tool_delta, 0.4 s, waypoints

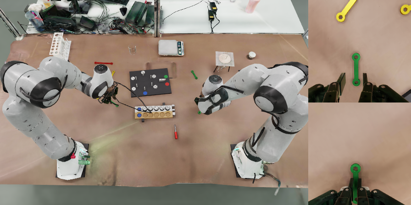R 316 1273 602, 0 100 0, 86 0 -50, 9. L -284 1234 645, 0 100 1, 56 -1 83, 35. Camera 1286, 0 89 45, 100 0 0

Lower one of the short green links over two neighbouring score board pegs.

R493476432499499501491 L500500501500501500501
